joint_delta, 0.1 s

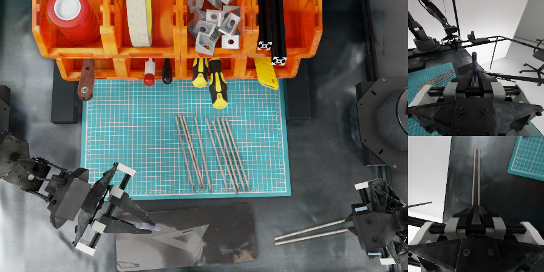R joints 71 -7 61 -38 28 92, -211 -333 35, -11 35 -93, 98 21 -4, 11. L joints -27 9 55 -2 -53 1, -198 75 140, -44 -88 -18, -89 45 1, 7. Camera -167 8 791, 19 -5 -98, -3 -100 5

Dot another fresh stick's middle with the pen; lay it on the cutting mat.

R504525510480493519499 L500500500500500500493
